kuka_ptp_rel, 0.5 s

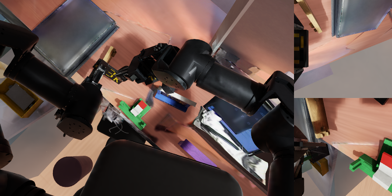R joints -63 -10 86 -82 116 -43 -26, 345 190 133, -24 71 -67, -94 1 35, 7. L joints -77 47 -134 -132 -104 -89 -103, 345 262 148, 94 0 -34, 29 -50 82, 63. Camera 154 28 853, 19 6 -98, 31 -95 0

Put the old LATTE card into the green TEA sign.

R: PTP_REL {A1 0.00, A2 0.00, A3 0.00, A4 0.13, A5 0.12, A6 0.00, A7 0.08}
R: GRIP(0.0)
L: PTP_REL {A1 0.49, A2 -0.13, A3 0.59, A4 0.36, A5 1.09, A6 -0.64, A7 -1.13}
L: GRIP(78.5)
